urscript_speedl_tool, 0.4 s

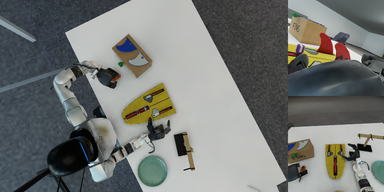R 87 977 -94, 0 -22 98, 92 -37 -9, 96, tips -31 27 119, -31 140 121, -53 48 55. L -187 1030 153, 23 97 11, 48 -1 -88, 45, tips 27 55 122, 31 117 119, 58 47 55. Camera 1049, 0 100 4, 100 0 0

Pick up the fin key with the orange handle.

speedl(in_tool([0.000, 0.000, 0.000, 0.00, 0.00, 0.00]), a=5) # right
rq_move(0) # right
set_thumb([0.000, 0.000, 0.000]) # right
set_index([0.000, 0.000, 0.000]) # right
set_middle([0.000, 0.000, 0.000]) # right
speedl(in_tool([0.000, -0.002, 0.013, 0.00, 0.00, 0.00]), a=5) # left
rq_move(145) # left
set_thumb([0.000, 0.000, 0.000]) # left
set_index([0.000, 0.000, 0.000]) # left
set_middle([0.000, 0.000, 0.000]) # left
